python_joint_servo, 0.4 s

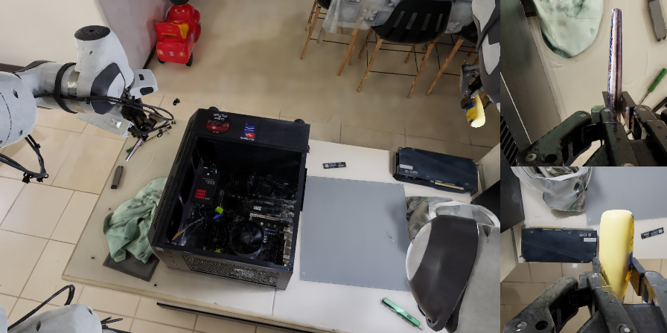R joints 10 18 -28 -75 8 91 -19, 626 -445 429, 0 1 -100, 0 100 1, 32. L joints 33 9 -30 -121 5 129 11, 563 352 201, 0 0 -100, 21 98 0, 14. Camera 56 -62 966, 51 10 -85, 19 -98 0
right.servo_j([0.176, 0.312, -0.489, -1.315, 0.144, 1.594, -0.331])
right.gripper.move(0.032)
left.servo_j([0.582, 0.162, -0.515, -2.112, 0.085, 2.252, 0.193])
left.gripper.move(0.014)

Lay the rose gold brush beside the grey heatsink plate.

right.gripper.move(0.000)
left.servo_j([0.613, 0.189, -0.491, -2.207, 0.110, 2.372, 0.224])
left.gripper.move(0.000)
